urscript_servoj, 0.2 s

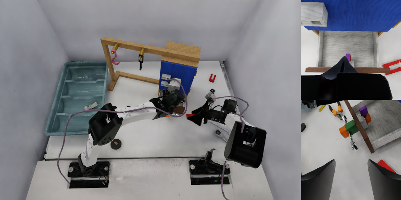R joints -21 79 30 -16 -75 -40, 256 -236 106, 46 86 -24, 76 -52 -39, 59. L joints -61 120 91 -10 -38 -26, 348 -123 136, 84 -24 -49, -26 -96 1, 0. Camera -167 10 942, 53 -2 -85, -2 -100 1
servoj([-0.3729, 1.3829, 0.5317, -0.2741, -1.3066, -0.6916]) # right
rq_move(92) # right
servoj([-1.0666, 2.0891, 1.5903, -0.1742, -0.6674, -0.4599]) # left
rq_move(255) # left

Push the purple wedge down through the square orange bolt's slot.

rq_move(91) # right
servoj([-1.0554, 2.1267, 1.6120, -0.1690, -0.6333, -0.4583]) # left
